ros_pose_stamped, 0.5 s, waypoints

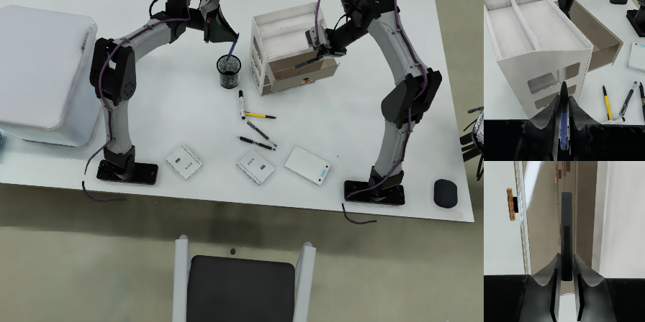R 384 -189 217, -1 59 -81, 90 36 25, 13. L 411 91 248, -10 -99 -9, -100 10 1, 8. Camera -301 20 1036, 35 1 -94, 8 -100 2
right_pose: {position: {x: 0.3841, y: -0.1886, z: 0.2174}, orientation: {x: -0.502, y: -0.807, z: -0.260, w: 0.170}}
right_gripper: {position: 0.0128}
left_pose: {position: {x: 0.4110, y: 0.0913, z: 0.2483}, orientation: {x: 0.499, y: -0.543, z: 0.450, w: 0.503}}
left_gripper: {position: 0.0084}

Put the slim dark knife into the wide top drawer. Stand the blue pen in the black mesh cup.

right_pose: {position: {x: 0.3853, y: -0.1880, z: 0.2112}, orientation: {x: -0.484, y: -0.811, z: -0.293, w: 0.149}}
right_gripper: {position: 0.0000}
left_pose: {position: {x: 0.4107, y: 0.0911, z: 0.2487}, orientation: {x: 0.499, y: -0.545, z: 0.448, w: 0.503}}
left_gripper: {position: 0.0000}
